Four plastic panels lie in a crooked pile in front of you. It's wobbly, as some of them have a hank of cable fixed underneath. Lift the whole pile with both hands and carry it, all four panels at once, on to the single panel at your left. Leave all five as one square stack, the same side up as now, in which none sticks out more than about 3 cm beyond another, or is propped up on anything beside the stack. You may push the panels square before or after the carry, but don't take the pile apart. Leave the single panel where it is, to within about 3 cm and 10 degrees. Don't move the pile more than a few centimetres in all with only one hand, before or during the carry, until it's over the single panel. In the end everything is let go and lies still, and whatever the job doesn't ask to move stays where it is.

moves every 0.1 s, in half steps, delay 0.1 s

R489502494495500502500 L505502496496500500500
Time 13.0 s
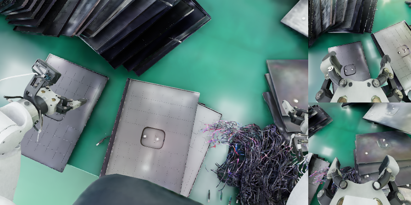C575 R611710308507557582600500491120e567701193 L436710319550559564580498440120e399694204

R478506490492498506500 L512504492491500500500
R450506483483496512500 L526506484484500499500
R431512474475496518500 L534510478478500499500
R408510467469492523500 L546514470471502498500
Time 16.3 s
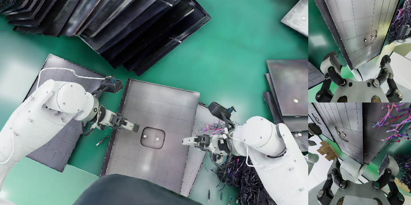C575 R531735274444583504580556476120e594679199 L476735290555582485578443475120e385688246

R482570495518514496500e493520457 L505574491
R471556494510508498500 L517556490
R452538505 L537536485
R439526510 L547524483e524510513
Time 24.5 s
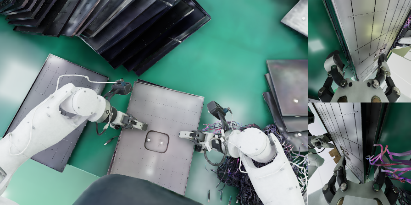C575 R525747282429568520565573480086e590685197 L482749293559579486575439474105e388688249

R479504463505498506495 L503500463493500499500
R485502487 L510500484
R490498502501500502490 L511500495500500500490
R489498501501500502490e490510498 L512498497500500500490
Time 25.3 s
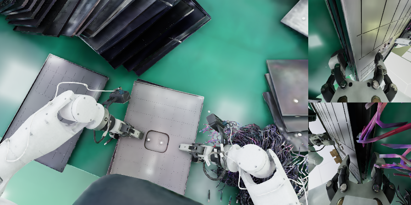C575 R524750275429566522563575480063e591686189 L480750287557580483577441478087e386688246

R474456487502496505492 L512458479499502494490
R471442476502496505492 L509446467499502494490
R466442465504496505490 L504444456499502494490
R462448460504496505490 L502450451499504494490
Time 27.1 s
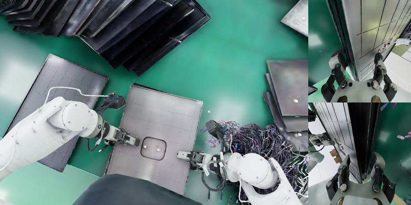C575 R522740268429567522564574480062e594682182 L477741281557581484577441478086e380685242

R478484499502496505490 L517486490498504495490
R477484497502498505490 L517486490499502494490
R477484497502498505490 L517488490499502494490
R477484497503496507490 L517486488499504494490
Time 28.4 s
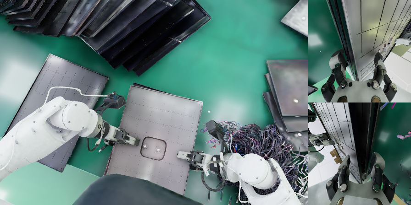C575 R522740268429567523564574480062e594683183 L477741281557581484578441477085e379684242

R432484515502498505490 L473488508498504495490
R415482521502498505490 L456488514498504495490
R393482527503498507490 L437488522498504495490
R381482532503498507490 L425488528498506495490
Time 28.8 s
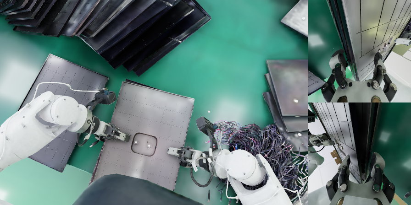C575 R510740273430567524563574479062e588688188 L465741286557581483577441476084e374679242

R374482533503498507490 L419490530498506495490
R374480533503498507490 L422490531498504495504
R376480532502498505490 L422490531498504495500e469452510
R374478533502498505490e416538552 L422490531497504493490e472450515
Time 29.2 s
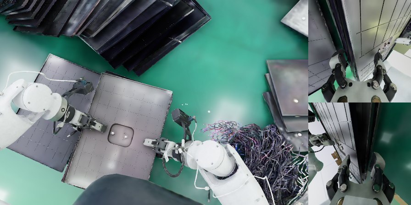C575 R490741280430567525563574477062e577695198 L446741294556581482577441474084e368671243

R374478533505498506504e410534548 L420490532498504495490
R374478531503498507500 L423490533498504495504
R375478530503498507490 L424490535498504492500
R376476532503498507490 L424490537498504492500e492466526
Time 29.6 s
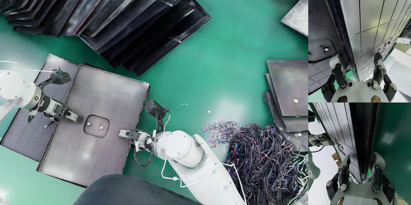C575 R470741287431567526563574476062e561699207 L426741301555581479576441472083e365664246

R374474533503500507504 L426490540499502494500e493466532
R374474533503500507500 L426490540499502494500
R377478539502498505490 L430494545499502494500
R382480545502498505490 L435498554500502491500
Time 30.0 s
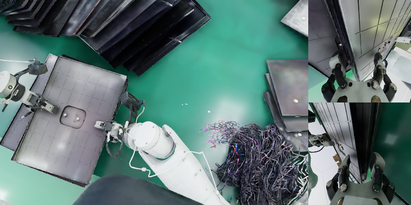C575 R452741293431567528562574475062e547699215 L408741308554581478576442471083e365660251

R396488541504500505504e405476537 L449506552500502491500e532508556
R406496534505500506500e412474529 L461514549500500491500e531488567
R424488521502498508490 L479506536501500493500
R439478510502496508490 L495498527502500495500
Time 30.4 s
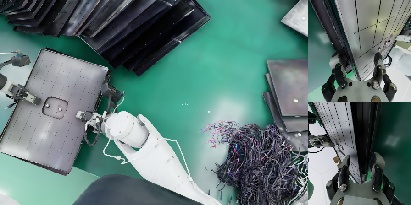C575 R437744302432567529562574474062e531696222 L393743316554581476575441471083e369660261

R460482505503496507504 L515502518503502492500
R469490499503498507500 L525510511503502492500
R475490498502498505490 L529512506500500491500
R474488496502496505490 L528510505501500493500e509498516
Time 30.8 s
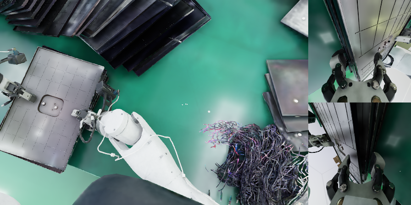C575 R434746303432567529562574474062e527694224 L390746318554581477575441470083e372659265

R482488495503496507515 L520502504501502493515e503490512
R490488493503496507515 L507492501501502493515
R491488495502498505510 L505494502500500496509
R498498496e509498505
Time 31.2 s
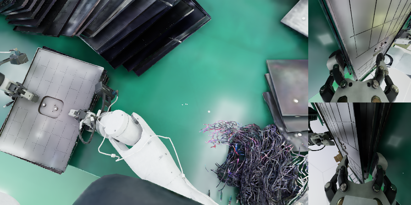C575 R433745303430565529560576476075e527694224 L391745318557579477573439470096e372659266

R497500497e507498506
hold
hold
hold
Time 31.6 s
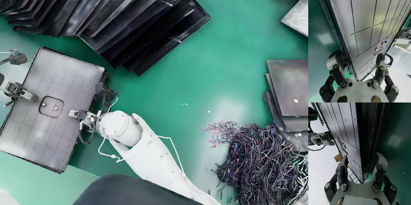C575 R433746302430565529560576476075e528694224 L391745318557579477573439470096e372659266

R497496499
R497496499
hold
hold
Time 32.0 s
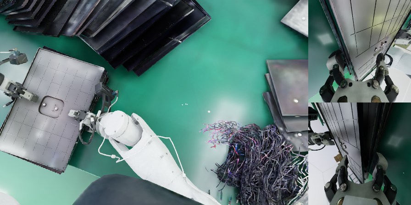C575 R433745302429564529560576476075e528694224 L391745318557579477573439470096e372658266

R502490499500500500516 L498494501502502504513
R505478498500500500516 L496488502503502507513
R507460497500500500534 L490474502504500509519
R508448498500500500526 L488466499504500509512
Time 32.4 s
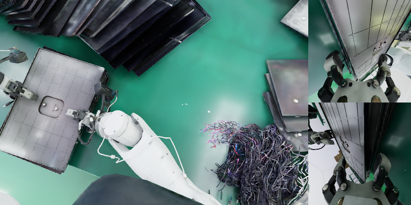C575 R433741301430565529560576475098e530694224 L391743319554581478575442469112e370654265

R514426498503500501516 L487444500504502509508
R524416495 L489426501504502509500
R529414496 L495420502504502509500
R527416496 L500424500504502509500
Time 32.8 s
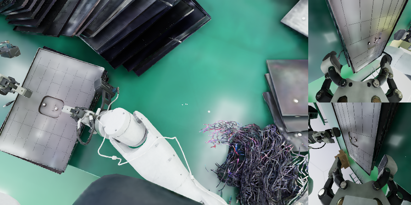C575 R436726300429565529560576476114e534694225 L389730320549585480579448468119e364645261

R517450499 L502456499502502505500e487456491
R508482503 L499484498
R505502502
R503502501
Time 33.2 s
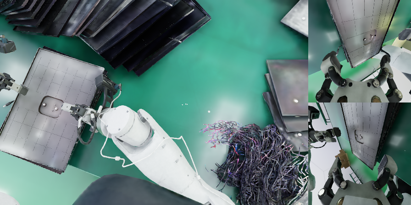C575 R438719300429564530559577477114e537694225 L389724319546586481580450467119e362639260

R503502501
R503502501
hold
hold
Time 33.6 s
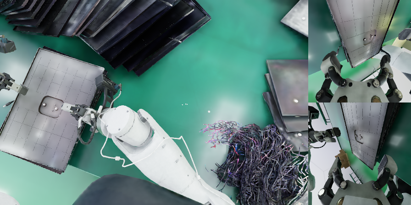C575 R438720300429564530560577476114e537694225 L389724319546587481580450467119e362638260

hold
hold
hold
hold
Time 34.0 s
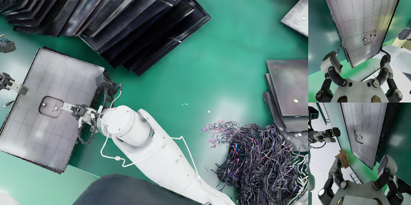C575 R438720300429564530560577476114e537694225 L389724319546587481580450467119e362638260

hold
hold
hold
hold
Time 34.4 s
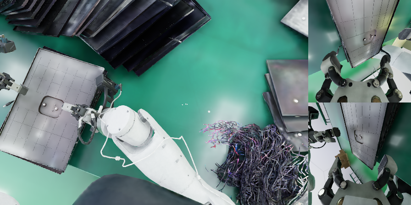C575 R438720300429564530560577476114e537694225 L389724319546587481580450467119e362638260

done
